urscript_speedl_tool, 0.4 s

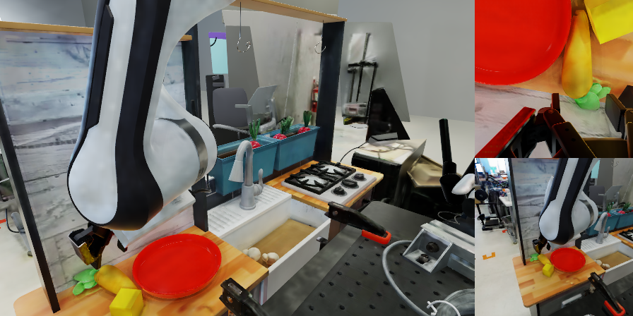R -237 337 414, -29 94 17, -50 0 -86, 51. Camera 416, 0 34 94, 100 0 0

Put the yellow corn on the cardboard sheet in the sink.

speedl(in_tool([-0.001, -0.001, 0.000, 0.00, 0.00, 0.00]), a=5)
rq_move(107)
